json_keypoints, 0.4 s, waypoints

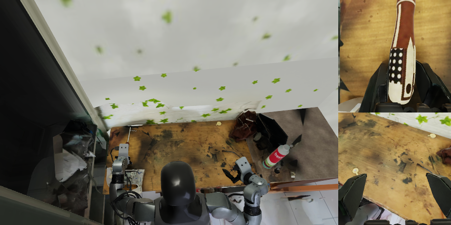R 178 -268 186, 73 36 -58, 42 -91 -3, 82. L 329 273 27, 51 6 -86, -6 -99 -11, 30. Camera -133 46 1145, 56 -4 -83, -9 -100 -1
{"right": {"points": [89.9, -311.2, 255.5, 156.5, -221.9, 187.8, 199.5, -314.1, 185.0]}, "left": {"points": [267.3, 265.2, 130.0, 327.3, 248.1, 24.5, 330.5, 297.7, 30.1]}}

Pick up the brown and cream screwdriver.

{"right": {"points": [89.9, -311.3, 255.6, 156.5, -222.0, 187.8, 199.5, -314.3, 185.1]}, "left": {"points": [263.5, 216.9, 129.9, 322.4, 208.8, 25.2, 325.8, 228.4, 27.6]}}
